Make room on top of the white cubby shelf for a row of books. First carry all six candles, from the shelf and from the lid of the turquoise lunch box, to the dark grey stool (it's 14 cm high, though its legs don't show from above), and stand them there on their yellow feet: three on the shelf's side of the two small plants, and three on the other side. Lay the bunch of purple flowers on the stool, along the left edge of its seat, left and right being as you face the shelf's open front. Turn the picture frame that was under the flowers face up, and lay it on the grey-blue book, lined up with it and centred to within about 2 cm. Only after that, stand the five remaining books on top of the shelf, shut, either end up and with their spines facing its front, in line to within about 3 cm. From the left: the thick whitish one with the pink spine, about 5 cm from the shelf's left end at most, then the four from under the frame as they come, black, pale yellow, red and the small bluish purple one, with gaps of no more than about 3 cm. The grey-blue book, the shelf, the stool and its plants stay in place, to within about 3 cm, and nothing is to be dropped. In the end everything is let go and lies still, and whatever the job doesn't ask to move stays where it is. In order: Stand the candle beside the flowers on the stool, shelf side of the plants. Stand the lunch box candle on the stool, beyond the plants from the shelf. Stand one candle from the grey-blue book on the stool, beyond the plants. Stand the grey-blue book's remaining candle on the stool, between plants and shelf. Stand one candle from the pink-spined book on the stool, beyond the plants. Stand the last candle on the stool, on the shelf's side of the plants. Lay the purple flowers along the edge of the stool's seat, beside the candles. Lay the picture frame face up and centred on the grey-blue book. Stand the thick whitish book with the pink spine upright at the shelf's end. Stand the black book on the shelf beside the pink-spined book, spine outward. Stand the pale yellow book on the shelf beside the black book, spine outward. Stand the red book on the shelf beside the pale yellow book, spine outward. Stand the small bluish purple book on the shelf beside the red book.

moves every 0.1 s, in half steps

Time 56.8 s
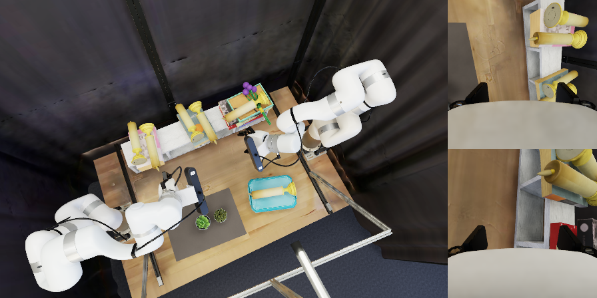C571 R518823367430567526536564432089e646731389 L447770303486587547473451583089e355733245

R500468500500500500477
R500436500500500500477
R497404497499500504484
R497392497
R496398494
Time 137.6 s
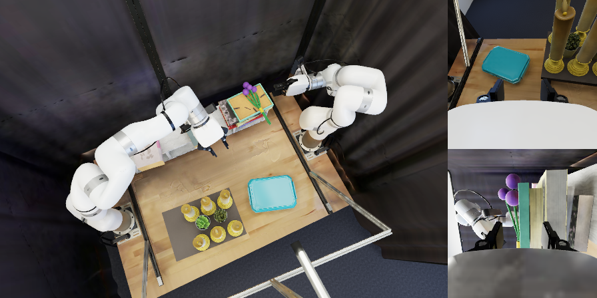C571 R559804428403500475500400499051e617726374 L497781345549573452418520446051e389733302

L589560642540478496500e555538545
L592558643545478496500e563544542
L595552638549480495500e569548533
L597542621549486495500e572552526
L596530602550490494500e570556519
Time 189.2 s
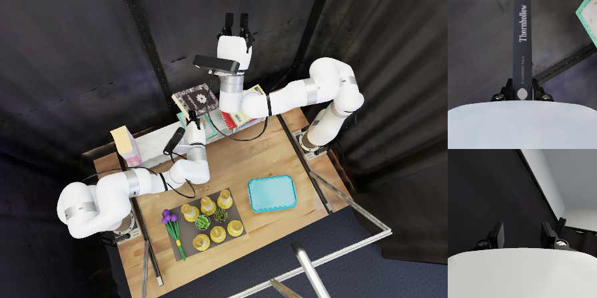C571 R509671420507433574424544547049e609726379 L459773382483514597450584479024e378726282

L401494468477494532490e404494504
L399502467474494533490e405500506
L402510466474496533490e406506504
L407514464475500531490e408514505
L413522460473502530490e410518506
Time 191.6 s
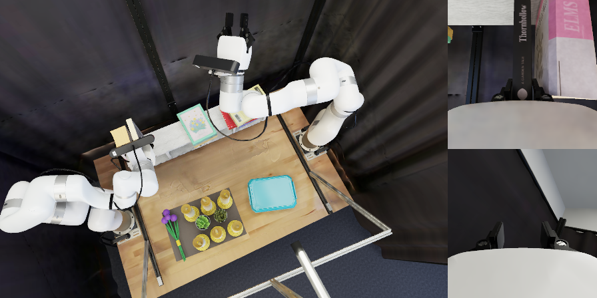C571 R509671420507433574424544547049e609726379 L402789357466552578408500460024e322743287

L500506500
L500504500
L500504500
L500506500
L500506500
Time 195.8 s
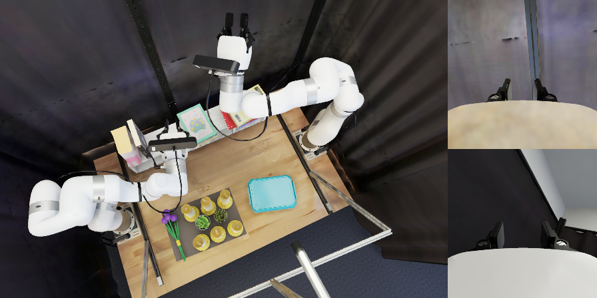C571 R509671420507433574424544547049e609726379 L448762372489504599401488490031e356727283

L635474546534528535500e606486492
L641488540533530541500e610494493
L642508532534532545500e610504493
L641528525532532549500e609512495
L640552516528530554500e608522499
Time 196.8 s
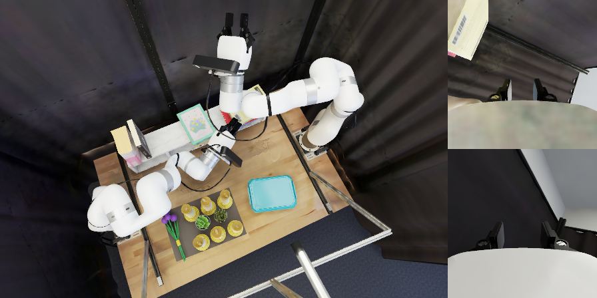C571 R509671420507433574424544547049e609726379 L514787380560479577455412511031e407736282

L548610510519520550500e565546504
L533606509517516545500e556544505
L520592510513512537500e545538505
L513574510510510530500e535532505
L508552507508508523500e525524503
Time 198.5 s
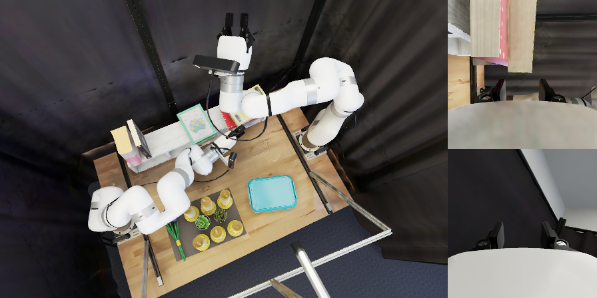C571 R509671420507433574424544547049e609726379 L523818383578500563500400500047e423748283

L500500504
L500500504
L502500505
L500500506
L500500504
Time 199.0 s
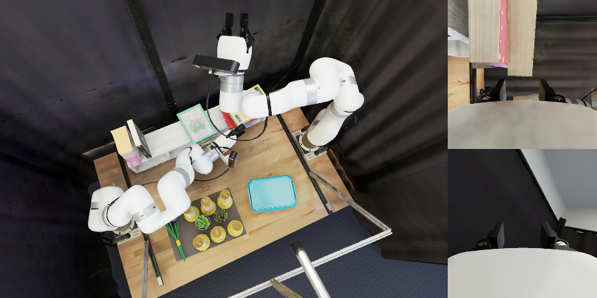C571 R509671420507433574424544547049e609726379 L523818385578500563500400500047e423749284

L500500504
L502500505
L500500506
L500500504
L500500504
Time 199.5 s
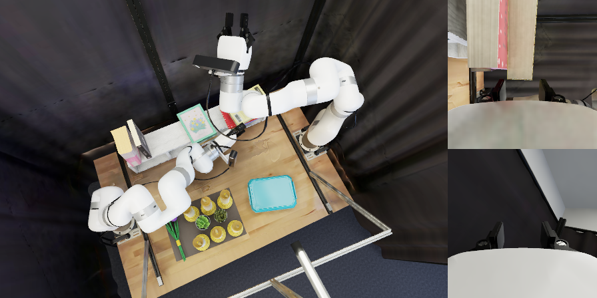C571 R509671420507433574424544547049e609726379 L523818386578500563500400500047e424749284

L500500504
L500500504
L500500504
L500500504
L500500506
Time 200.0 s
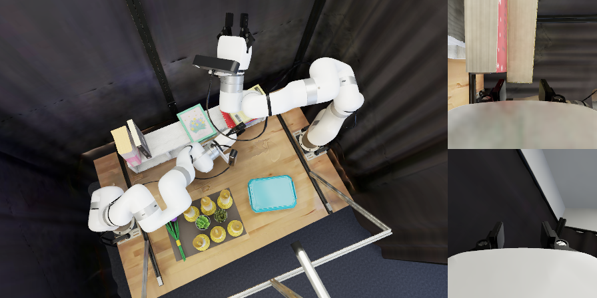C571 R509671420507433574424544547049e609726379 L523817387577500563500400500047e424750285

L502500507
L502500507
L500500504
L500500504
L500500504
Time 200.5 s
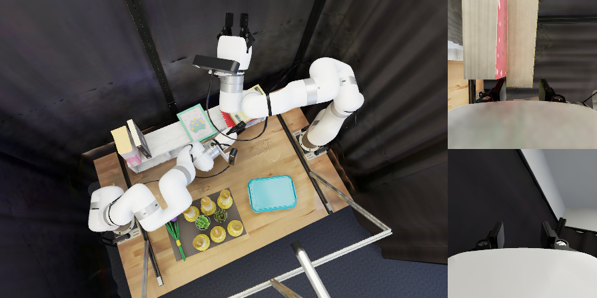C571 R509671420507433574424544547049e609726379 L523817388577500563500400500047e424750285

L500500504
L500500504
L500500504
hold
hold
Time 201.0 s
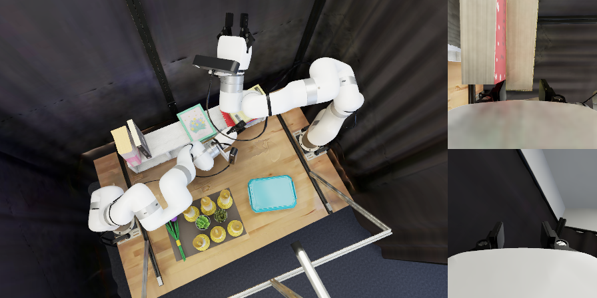C571 R509671420507433574424544547049e609726379 L524817389577500563500400500047e425751286

hold
hold
L500500500500500500460
L500500500500500500460
L500500500500500500464
L500500500500500500471
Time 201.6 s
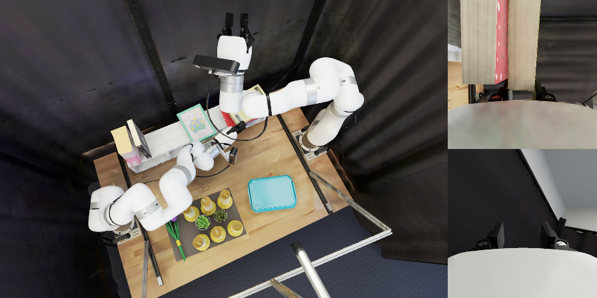C571 R509671420507433574424544547049e609726379 L524818389577500563500400500029e424751286

L500500500500500500471
L500500500500500500471
L497500492
L493500484
L494500483
L493500484
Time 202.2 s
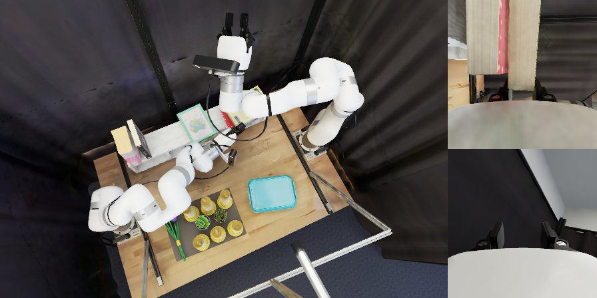C571 R509671420507433574424544547049e609726379 L523818387577500563500400500029e424749285

L494500487
L494500487
L494500487
L495500490
L497500490
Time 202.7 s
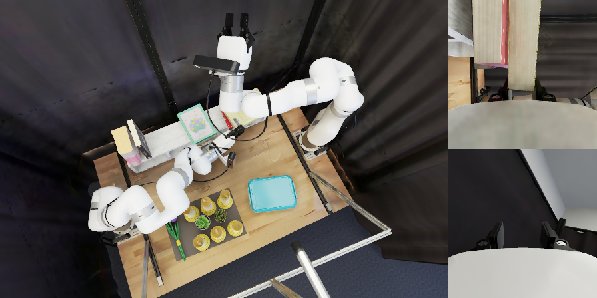C571 R509671420507433574424544547049e609726379 L521818384577500563500400500029e422748283

L497500490
L497500492
L497500492
L497500492
L498500493
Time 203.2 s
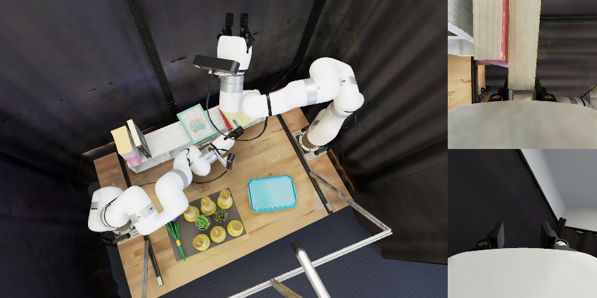C571 R509671420507433574424544547049e609726379 L520818382577500563500400500029e421747282

L498500493
L498500493
L498500495
L498500495
L498500493
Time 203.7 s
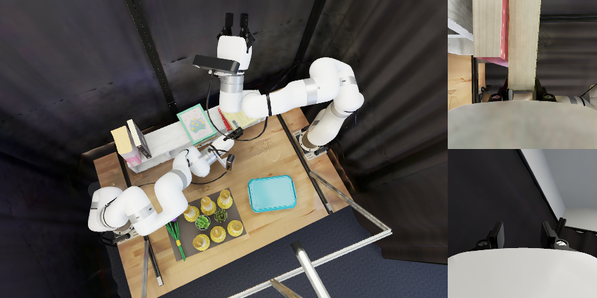C571 R509671420507433574424544547049e609726379 L520818381577500563500400500029e421746282

L498500493
L498500493
L498500495
L498500495
L498500495
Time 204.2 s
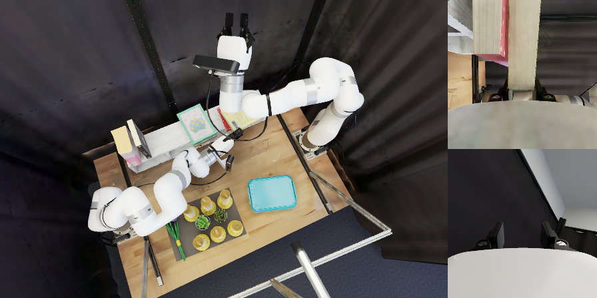C571 R509671420507433574424544547049e609726379 L519818380577500563500400500029e420746282

L500500496
hold
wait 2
L501500498500500500515
L501500498500500500515
L501498498500500500513
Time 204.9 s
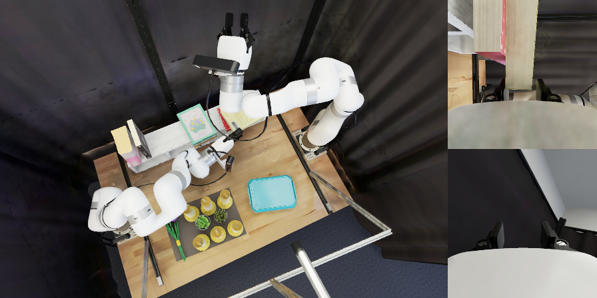C571 R509671420507433574424544547049e609726379 L519818379577500563500400500041e420746281

L500498500
hold
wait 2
L498500506
L497500507
L496500509
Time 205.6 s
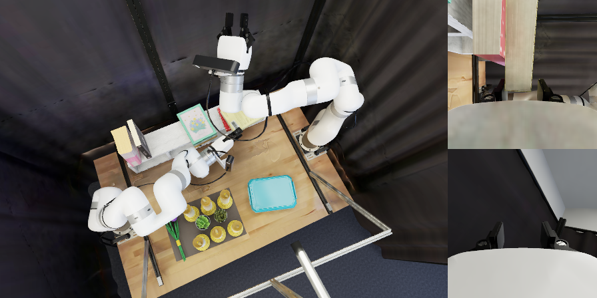C571 R509671420507433574424544547049e609726379 L519818380577500563500400500042e420745282

L497500507
L496500509
L497500507
L497498507
L500498506
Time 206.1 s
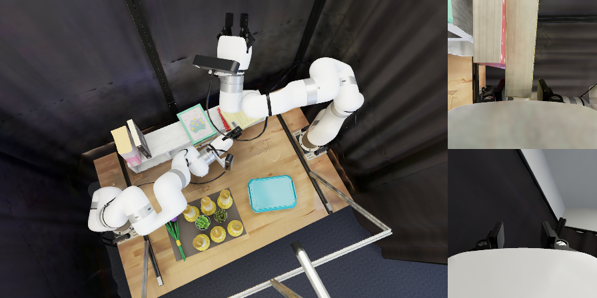C571 R509671420507433574424544547049e609726379 L519818382577500563500400500042e420746282

L498500506
L498500506
L498500506
L498500506
L498500506
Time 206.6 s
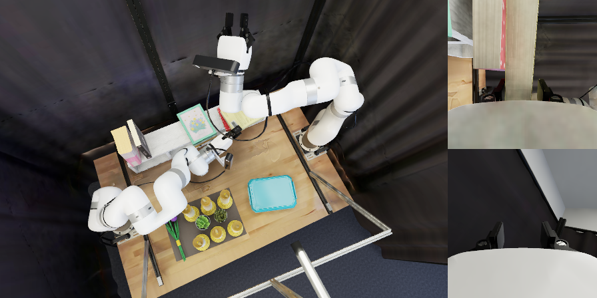C571 R509671420507433574424544547049e609726379 L518818383577500563500400500042e421746283

L498500506
L498500506
L500498506
L498498506
L499500504
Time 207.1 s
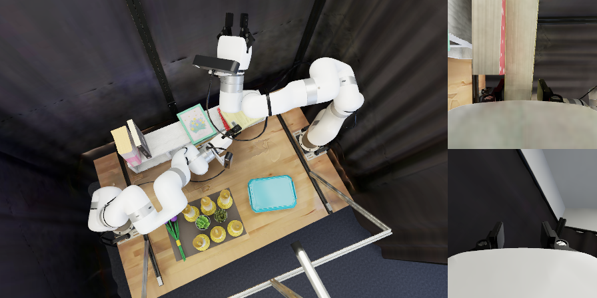C571 R509671420507433574424544547049e609726379 L518817384577500563500400500042e421746283

hold
hold
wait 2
L500500500500500500460
L500500500500500500460
L500498500500500500469
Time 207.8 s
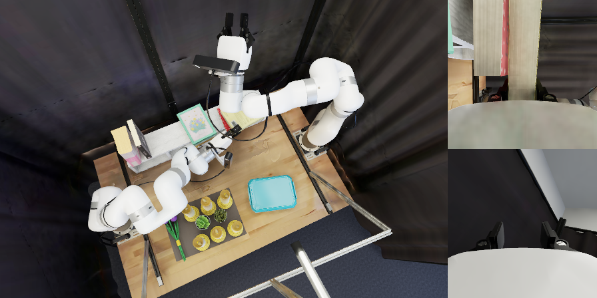C571 R509671420507433574424544547049e609726379 L518818384577500563500400500030e420745283

L500498500500500500470
L500498500500500500470
L493468502499500504490
L487438501498500506490
L463422503494498515490
L441426503490496526490
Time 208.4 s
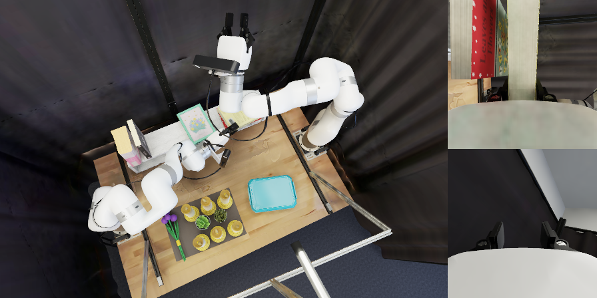C571 R509671420507433574424544547049e609726379 L513810383577510563510401503030e412739283

L432422508488494525490
L433426506487494527490
L436426505489496528490
L438424506490498526490
L438426506490496526490
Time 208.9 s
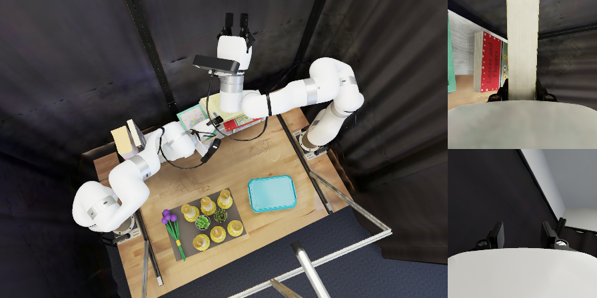C571 R509671420507433574424544547049e609726379 L491794384564543563542411518030e393729285

L441426503490496526490
L444426502490498526490
L448424497488498525490
L448424501490498526490
L443426508491498529490
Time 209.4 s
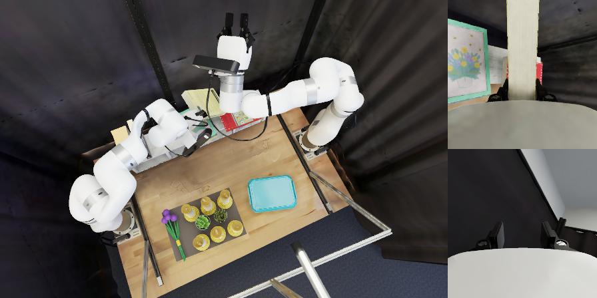C571 R509671420507433574424544547049e609726379 L475780384548566558564428529030e389729290

L438426510491496529490
L437424512492496527490
L446434511493496523490
L454442512495496519490
L479464509498498510490
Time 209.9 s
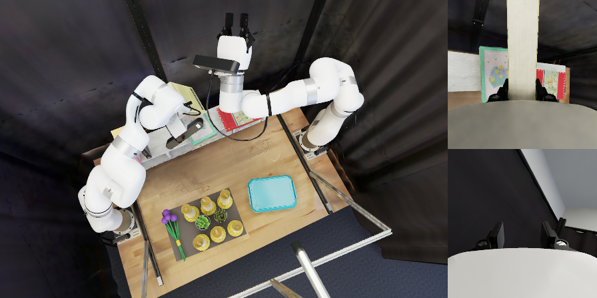C571 R509671420507433574424544547049e609726379 L457765384525583551579452538030e399736301

L498480510
L502494501
hold
hold
hold
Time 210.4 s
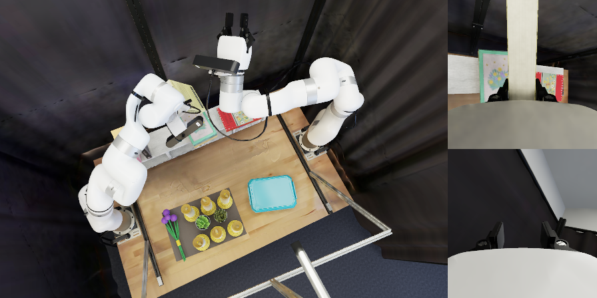C571 R509671420507433574424544547049e609726379 L457764385525582551579452538030e399736302

hold
L491504496499500502490e494494493
L465522484494500510490e488488487
L432542470486502520490e478482479
L405560457477502527490e471480476
L387568443471502530490e463478473
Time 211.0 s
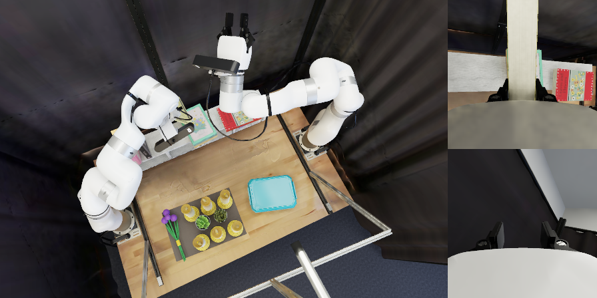C571 R509671420507433574424544547049e609726379 L445771379514589543585467540030e396733298

L381572430468504528490e458476469
L382570422465504525490e457478473
L393562426466504521490e461484478
L419548437473504515490e468488483
L452530458484502509490e481494488
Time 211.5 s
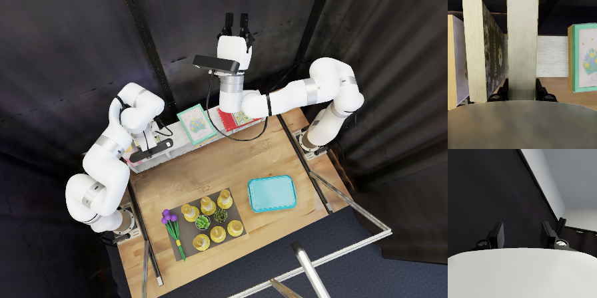C571 R509671420507433574424544547049e609726379 L417787361495599515592498540030e385728292

L481514482492500503490e493498495
L495504496
hold
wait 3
L500504500
L500504500
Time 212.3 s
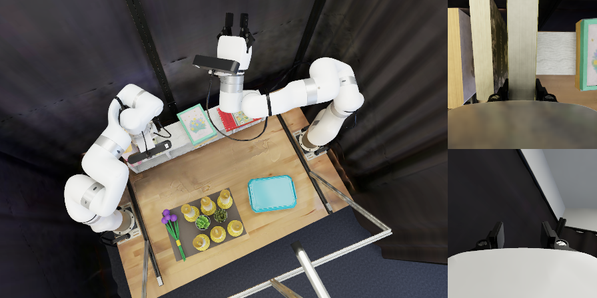C571 R509671420507433574424544547049e609726379 L415788359494599513592500540030e385728291

L500506500
L500506500
L501506498
L501506498
L500504500
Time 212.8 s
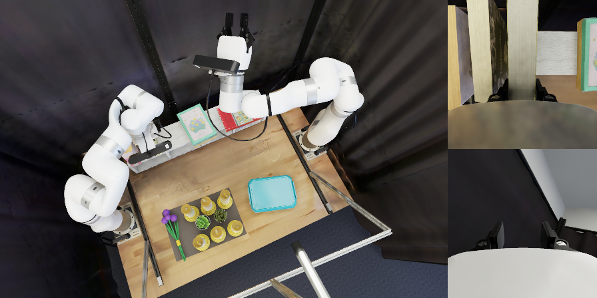C571 R509671420507433574424544547049e609726379 L415790359494599513591500540030e385728291

L500502500
L500504500
L500506500
L498506499
L499504497
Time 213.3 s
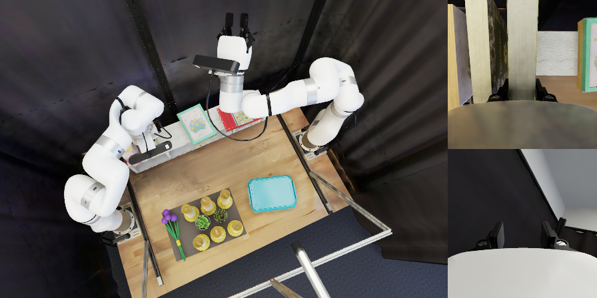C571 R509671420507433574424544547049e609726379 L415791359494599513591500540030e384728291

L501504498
L500506500
L500508500
L500500500
L500500500
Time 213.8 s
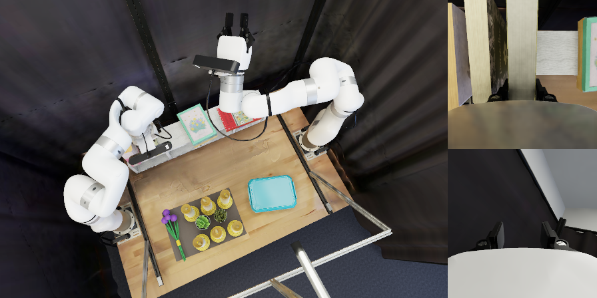C571 R509671420507433574424544547049e609726379 L415791359495599513592500540030e384728291

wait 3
L500500500500500500514
L500500500500500500508
L500500500500500500506
hold
hold
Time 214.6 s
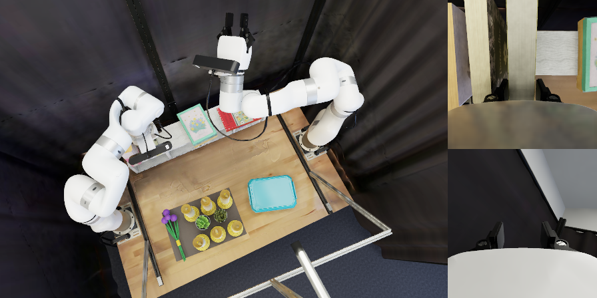C571 R509671420507433574424544547049e609726379 L415791359494599513592500540038e384728291

hold
L507486481
L517472462
L524466454
L523468453
L515480473
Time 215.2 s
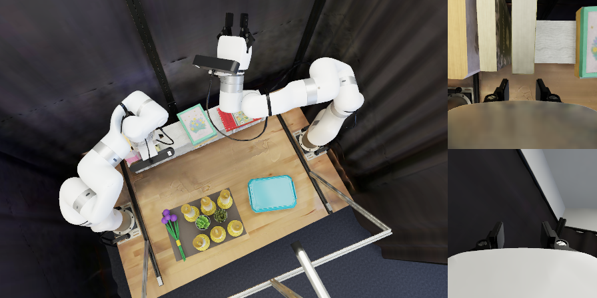C571 R509671420507433574424544547049e609726379 L419784350494599513591500541038e381727288

L507494494
hold
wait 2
L502502501e498500499
L509508504501500496500e500500500
L521514506504502495500e501500498
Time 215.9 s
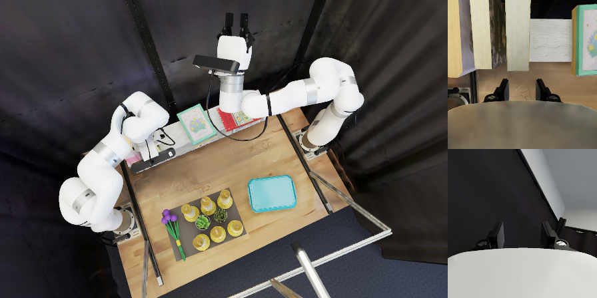C571 R509671420507433574424544547049e609726379 L421785351496599514592498540038e381727288

L529520509505502493500e504500500
L541528511506504490500e506502500
L548534514507504488500e508502501
L554540515505504487500e512502502
L563544516508504486500e514504503
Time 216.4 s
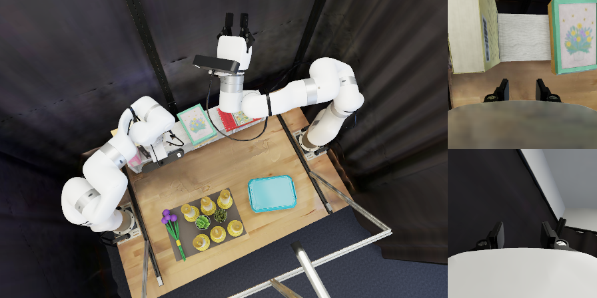C571 R509671420507433574424544547049e609726379 L432792354507598520592486537038e383727288

L571546517509504482500e512502502
L578548515508504479500e514504503
L580550516510502480500e516504504
L585552514511502478500e516504504
L589552509509502476500e516504504
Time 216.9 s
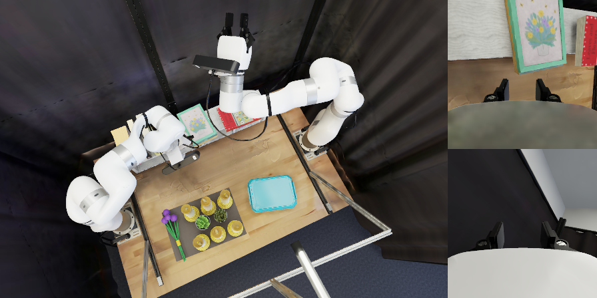C571 R509671420507433574424544547049e609726379 L457805360530590531586460531038e387728289

L588550511509498476500e518506505
L588548511509498476500e518506505
L588546506510498474500e518506505
L583544507510496474500e516506504
L578542504510494474500e518506505
